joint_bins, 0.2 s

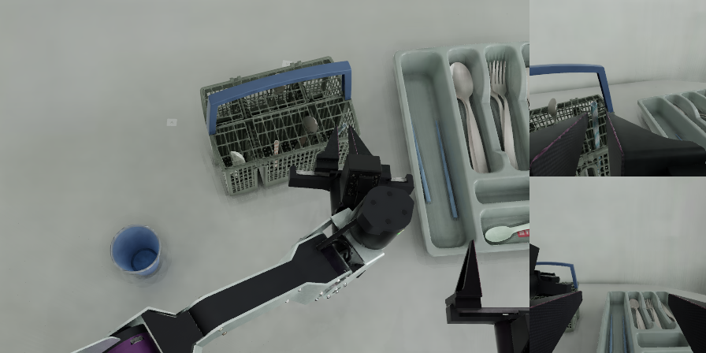R joints -2 1 2 0 1 0, 236 -303 218, 100 -4 1, -4 -100 0, 89. L joints -58 130 91 18 -53 -11, 420 -117 179, 98 -6 -21, -8 -99 -9, 15. Camera 40 7 969, 38 -1 -93, -4 -100 0

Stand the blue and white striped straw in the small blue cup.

128 128 128 128 128 128 255 129 129 129 127 129 128 0
